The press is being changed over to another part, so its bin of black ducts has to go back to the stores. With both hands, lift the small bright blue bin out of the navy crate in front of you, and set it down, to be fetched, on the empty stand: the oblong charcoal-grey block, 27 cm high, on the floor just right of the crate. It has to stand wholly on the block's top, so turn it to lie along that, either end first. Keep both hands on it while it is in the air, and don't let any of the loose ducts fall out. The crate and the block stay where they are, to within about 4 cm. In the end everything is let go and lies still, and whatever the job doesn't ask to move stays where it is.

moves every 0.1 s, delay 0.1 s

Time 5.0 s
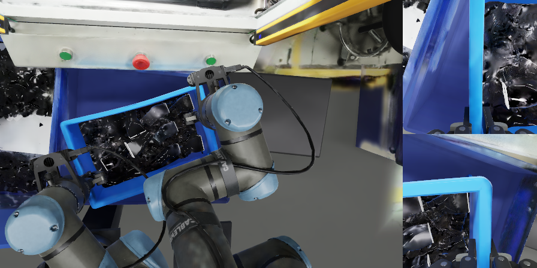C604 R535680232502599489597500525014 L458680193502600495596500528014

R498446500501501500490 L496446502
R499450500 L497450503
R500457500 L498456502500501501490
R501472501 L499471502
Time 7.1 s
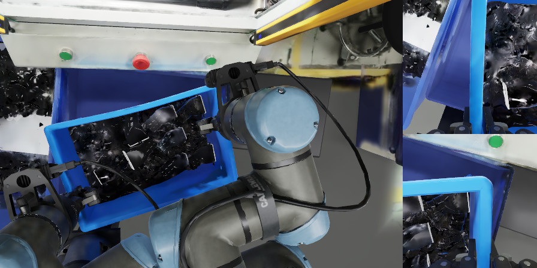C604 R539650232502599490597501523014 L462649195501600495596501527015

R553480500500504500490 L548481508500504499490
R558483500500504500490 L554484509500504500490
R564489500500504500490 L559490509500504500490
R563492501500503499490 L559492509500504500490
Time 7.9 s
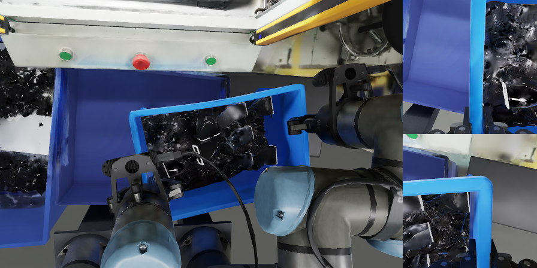C604 R580641231501600490599501514014 L500641201501600495598500518015

R564500501499504500490 L560500509500503500490
R564501500500503500490 L560501509500504500490
R564503500500503500490 L560502509500504500490
R564504500500503500490 L560504510500504500490
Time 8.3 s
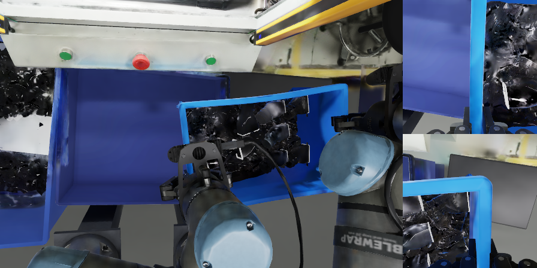C604 R604641231500599490600501509014 L522641205500600495599500514015

R564507501499504500490 L560507510500504500490
R563509499500504499490 L559509509499504500490
R562515499500504500490 L559514509499504500490
R561518499500504500490 L558518508499503500490
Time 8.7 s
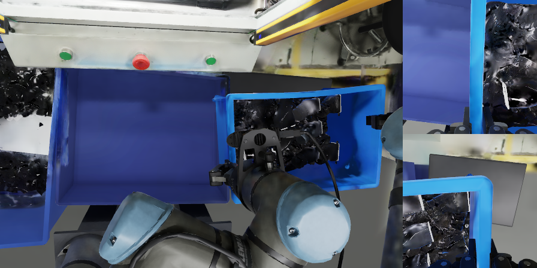C604 R630644231500599490600500504014 L547644210500600495600500508015

R558527500500503500490 L555527508500503500490
R554533500500503500490 L551532507500503500490
R547543499500503500490 L544542506500504500490
R542548498499503500490 L540547506500503500490
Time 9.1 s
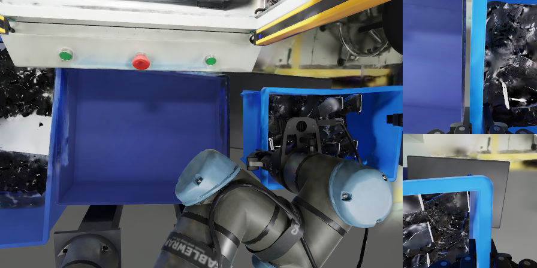C604 R648653231499600490600501500014 L564653212500600496600500504015

R534554498500503500490 L531554505499503501490
R530557498 L527556505
R522561497500503500490 L520560504499503500490
R518562498 L516561503
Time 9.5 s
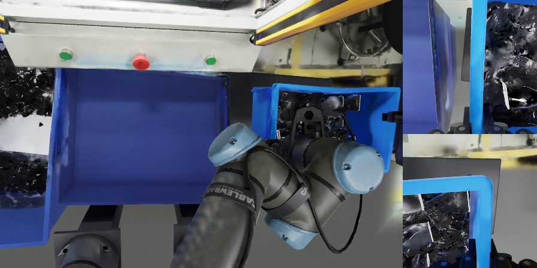C604 R662675230499600490600501497014 L577675215500600495600500501015

R514563497499503500490 L512563503500503500490
R512564496499503500490 L510563502500503501490
R510565495500503500490 L507564502500503501490
R509564496500503500490 L506563502500503500490
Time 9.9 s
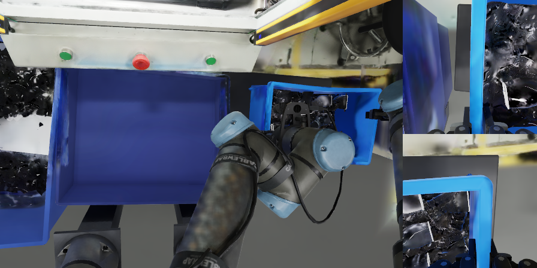C604 R666695229499599490600500493014 L581695216500600496600500498015

R506564496 L504563501
R505562496 L504561501499502500490
R504552497500501500490 L502552501
R503544498 L501544500
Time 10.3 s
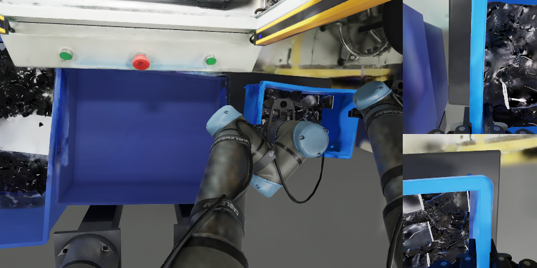C604 R669720227499599490600500491015 L583720217500600495600500495015

R501531499 L500530500
R500524500 L499523499
R500514500 L499513499
R500511500 L499510499
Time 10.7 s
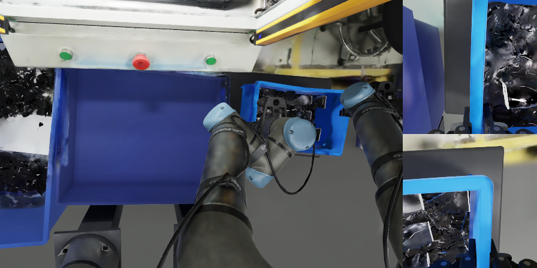C604 R669729227498599490600501491014 L584729217500600495600500495015

R500505500 L499504499
R500503500 L499502499
hold
hold
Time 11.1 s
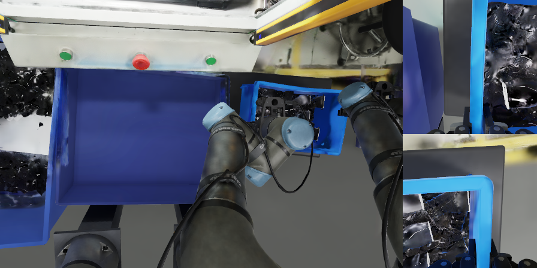C604 R669730227498599490600501491014 L584730217500600495600500495015

R500501500500501500514 L499501499500501501514
R500502500500501500508 L499501499500501501507
R500501500500500500528 L499501499500501500527
R499502499500500500522 L499501498499500500519
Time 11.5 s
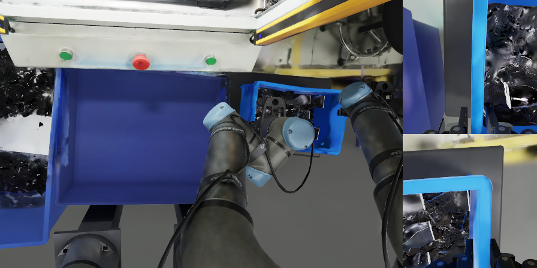C604 R669730227499599490599500490025 L584730218499600496600500494024

R499496500500500500532 L500495499500500500532
R499489500500500500522 L499488500500500500524
R499473502500500500514 L500472502500500500513
R500460504500500500505 L500461501
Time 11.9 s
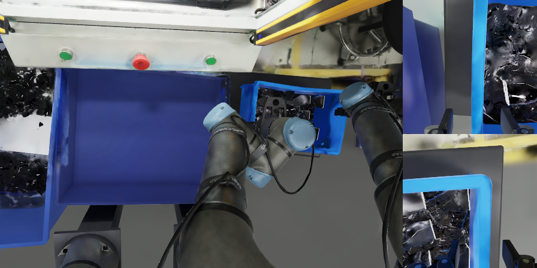C604 R669727227499599490600500490057 L583727217499600495600500494056

R500450506 L501450503
R500447506 L500447503
R501447507 L500449503
R501450507 L499452503
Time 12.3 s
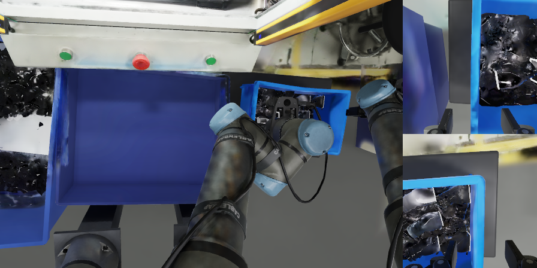C604 R669711229498599490599501490057 L584710218499600495600501494056

R500463505 L500465503
R500474504 L501475503
R500488502 L501489502
R500494502 L500495501
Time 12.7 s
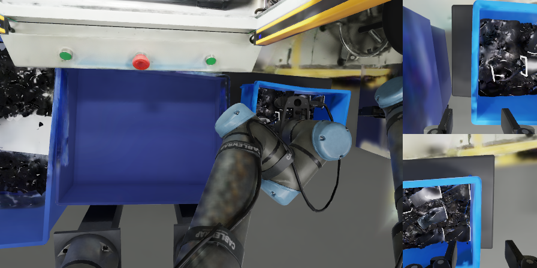C604 R669699230498599490599500490057 L584699218499600495600501494056

R499498502
R500498502
R500499501
hold
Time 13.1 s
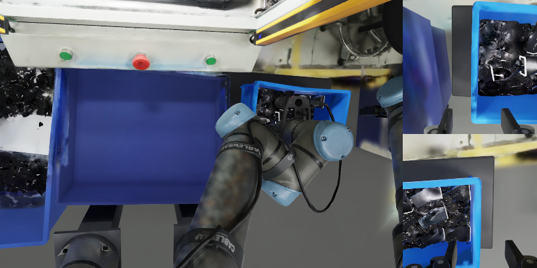C604 R669698231499599490599500490057 L584698219499600495600501494056

hold
hold
hold
hold
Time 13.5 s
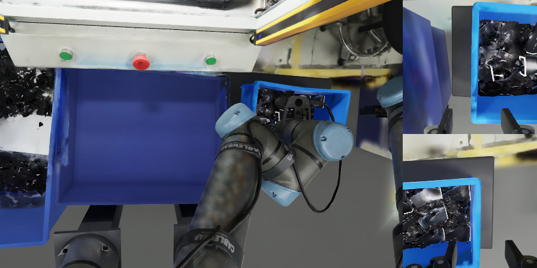C604 R669698231499599490599500490057 L584698219499600495600500494056

hold
hold
hold
hold
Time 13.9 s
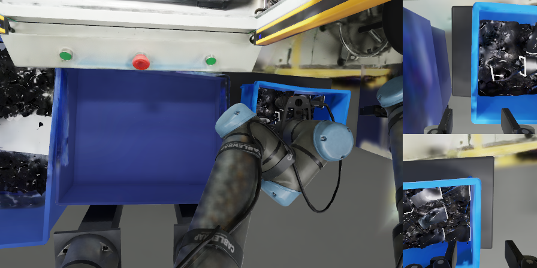C604 R669698231499599490599500490057 L584698219499600495600500494056

hold
hold
hold
hold
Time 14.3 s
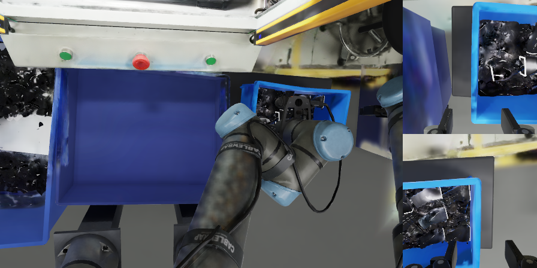C604 R669698231499599490599500490057 L584698219499600495600500494056

done
